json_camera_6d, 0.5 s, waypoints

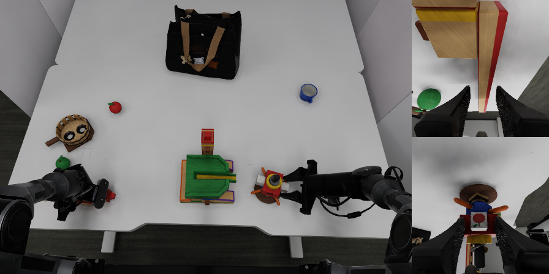R 225 141 790, -62 17 76, -30 85 -44, 45. L -402 177 821, -49 35 80, -9 89 -44, 38. Camera 848, 0 -45 -90
{"right": {"position": [0.225, 0.141, 0.790], "rotation": [0.724, 0.497, 0.478, -0.296, 0.850, -0.436], "gripper": 0.045}, "left": {"position": [-0.402, 0.177, 0.821], "rotation": [0.866, 0.294, 0.405, -0.094, 0.891, -0.445], "gripper": 0.038}}

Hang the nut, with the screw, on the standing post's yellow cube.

{"right": {"position": [0.225, 0.141, 0.791], "rotation": [0.724, 0.497, 0.478, -0.297, 0.850, -0.434], "gripper": 0.044}, "left": {"position": [-0.414, 0.183, 0.834], "rotation": [0.860, 0.299, 0.414, -0.096, 0.891, -0.444], "gripper": 0.038}}
